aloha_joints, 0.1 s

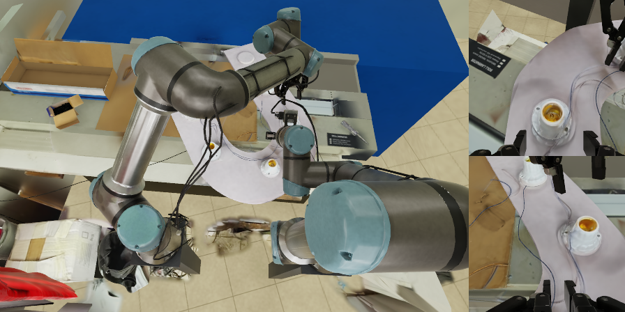R joints 94 -97 153 -180 -93 185, 387 -133 96, 55 -1 -84, -3 -100 0, 19. L joints 48 -49 66 -97 -115 -65, 542 -174 120, -40 -20 -89, -43 90 0, 66. Camera -144 39 942, 46 0 -89, 5 -100 2
[0.842, -0.854, 1.157, -1.685, -1.999, -1.134, 0.75, 1.635, -1.685, 2.678, -3.143, -1.617, 3.224, 0.21]

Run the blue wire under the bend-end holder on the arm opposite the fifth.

[0.838, -0.859, 1.167, -1.692, -2.000, -1.137, 0.76, 1.629, -1.686, 2.692, -3.155, -1.613, 3.219, 0.21]
